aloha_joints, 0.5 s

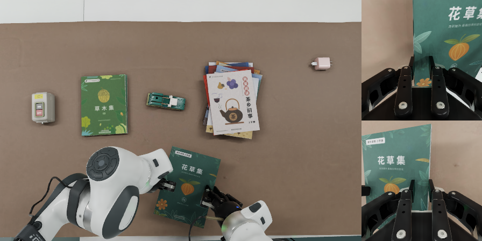R joints 31 -24 17 -165 1 167 65, 313 -87 96, 36 25 -90, -23 -91 -34, 26. L joints -25 -5 -16 -136 -30 125 -2, 332 66 89, -27 -28 -92, -23 -91 35, 26. Camera 455 11 861, 11 0 -99, -1 -100 0
[-0.437, -0.080, -0.275, -2.373, -0.519, 2.190, -0.032, 0.30, 0.534, -0.412, 0.299, -2.871, 0.018, 2.912, 1.143, 0.30]

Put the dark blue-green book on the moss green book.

[-0.434, -0.069, -0.261, -2.336, -0.587, 2.162, 0.025, 0.30, 0.560, -0.340, 0.292, -2.777, 0.029, 2.935, 1.114, 0.30]
